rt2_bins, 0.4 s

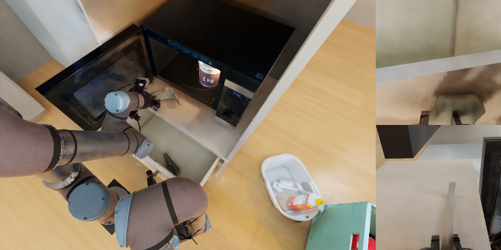R 197 257 260, 53 84 -15, 8 12 99, 16. L 491 456 365, 65 11 -75, 7 98 21, 26. Camera 152 7 1094, 38 28 -88, 59 -81 0

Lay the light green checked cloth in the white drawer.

0 128 128 128 128 128 128 255 128 128 128 128 128 126 254
